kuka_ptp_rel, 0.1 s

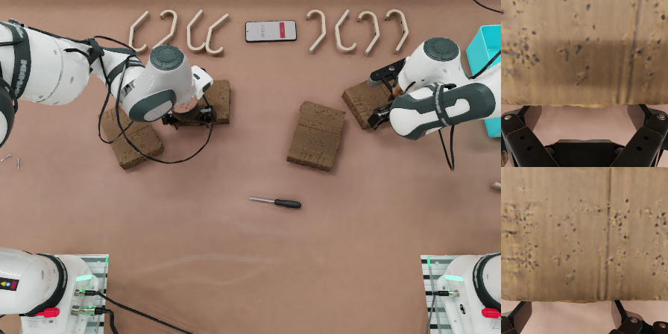R joints 19 17 1 -141 -3 159 -2, 451 -356 25, 3 0 -100, 42 -91 1, 89. L joints -8 29 -24 -128 25 152 -55, 444 215 14, 2 0 -100, 4 -100 0, 88. Camera -36 27 1046, 32 2 -95, 0 -100 -2

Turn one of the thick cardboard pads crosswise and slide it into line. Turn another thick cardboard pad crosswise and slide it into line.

R: PTP_REL {A1 0.01, A2 0.57, A3 -0.03, A4 1.02, A5 -0.07, A6 -0.35, A7 -0.13}
L: PTP_REL {A1 0.12, A2 0.65, A3 0.10, A4 1.16, A5 -0.08, A6 -0.31, A7 0.45}
